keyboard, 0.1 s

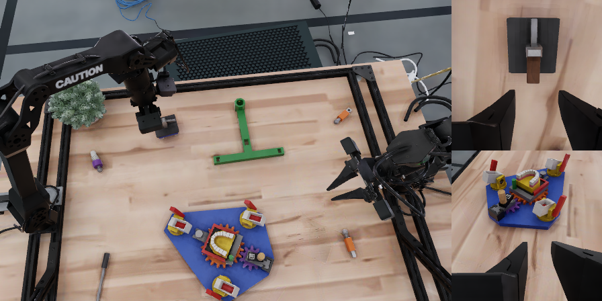R 223 717 223, -80 55 -26, -31 0 95, 19. L -210 771 455, -1 100 -1, 29 0 -96, 32. Camera 884, -1 91 41, 100 2 0

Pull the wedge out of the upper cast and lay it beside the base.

R> r1 w1 x1
